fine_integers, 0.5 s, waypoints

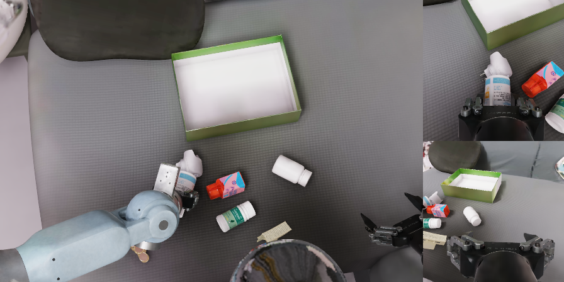R 293 -321 156, 77 23 -59, 27 -96 -1, 104. L 436 83 31, 44 -21 -88, -44 -90 0, 52. Camera -45 97 1477, 37 -7 -92, -17 -99 0
29275,-32077,15608,-26666,-3560,-13406,10360,43590,8307,3148,28629,-6650,7393,5160

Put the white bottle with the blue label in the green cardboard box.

29480,-30895,15208,-26666,-3560,-13406,10360,43590,8307,5648,28501,-6720,7568,4230
